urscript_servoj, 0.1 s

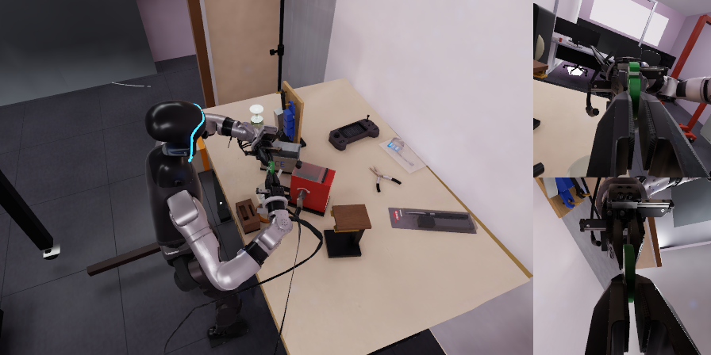R joints -27 -63 10 -15 -94 -19 -48, 262 -63 236, 23 96 13, -93 18 31, 7. L joints -65 52 -53 6 -91 8 -56, 269 -25 237, -12 -97 21, -93 18 32, 7. Camera 29 -636 965, 23 60 -77, 93 -36 0
servoj([-0.4659, -1.0990, 0.1672, -0.2570, -1.6472, -0.3392, -0.8407]) # right
rq_move(233) # right
servoj([-1.1429, 0.9022, -0.9175, 0.1054, -1.5828, 0.1347, -0.9774]) # left
rq_move(233) # left

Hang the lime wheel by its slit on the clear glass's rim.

servoj([-0.4657, -1.0994, 0.1666, -0.2572, -1.6478, -0.3389, -0.8441]) # right
rq_move(241) # right
servoj([-1.1429, 0.9022, -0.9175, 0.1054, -1.5828, 0.1347, -0.9754]) # left
rq_move(186) # left
